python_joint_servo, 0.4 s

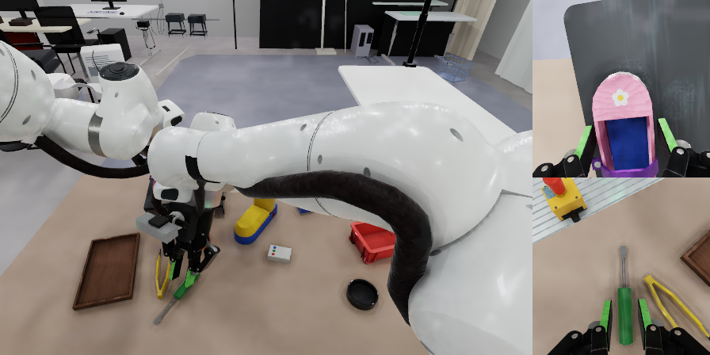R joints 68 38 -25 -83 45 104 -120, 349 185 48, -44 23 -87, 46 89 0, 34. L joints -50 12 39 -120 -3 152 -12, 656 286 103, 38 2 -93, 5 -100 0, 73. Camera -19 15 599, 79 -1 -61, -1 -100 1
right.servo_j([1.188, 0.671, -0.428, -1.450, 0.790, 1.816, -2.098])
right.gripper.move(0.034)
left.servo_j([-0.870, 0.216, 0.680, -2.090, -0.044, 2.648, -0.204])
left.gripper.move(0.073)

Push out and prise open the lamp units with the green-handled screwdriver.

right.servo_j([1.190, 0.678, -0.428, -1.456, 0.795, 1.828, -2.105])
left.servo_j([-0.870, 0.216, 0.680, -2.088, -0.044, 2.645, -0.204])
left.gripper.move(0.074)
